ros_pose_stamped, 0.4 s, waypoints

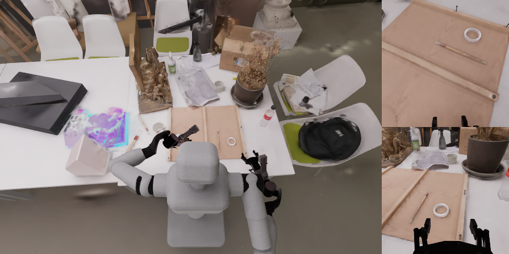R 249 -336 162, 93 23 -29, 23 -97 -3, 71. L 358 26 88, 28 -50 -82, -87 -49 1, 46. Camera -181 23 1357, 47 0 -88, -1 -100 -1
right_pose: {position: {x: 0.2487, y: -0.3365, z: 0.1620}, orientation: {x: -0.800, y: -0.083, z: -0.589, w: 0.081}}
right_gripper: {position: 0.0706}
left_pose: {position: {x: 0.3582, y: 0.0261, z: 0.0877}, orientation: {x: 0.824, y: -0.481, z: 0.258, w: 0.155}}
left_gripper: {position: 0.0461}

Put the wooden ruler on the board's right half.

left_pose: {position: {x: 0.3561, y: 0.1981, z: 0.0896}, orientation: {x: 0.899, y: -0.365, z: 0.223, w: 0.093}}
left_gripper: {position: 0.0465}
